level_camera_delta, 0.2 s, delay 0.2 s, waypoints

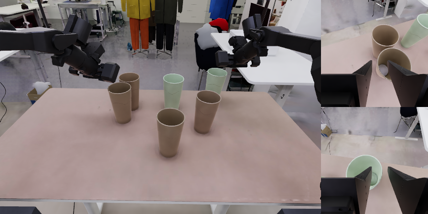R 308 317 743, -17 71 68, 98 6 18, 30. L -198 310 597, 33 73 60, 91 -6 -42, 29. Camera 509, 1 60 80, 100 -2 0

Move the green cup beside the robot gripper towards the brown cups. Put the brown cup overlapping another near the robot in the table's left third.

R500533517501501500501 L513538517500500500501
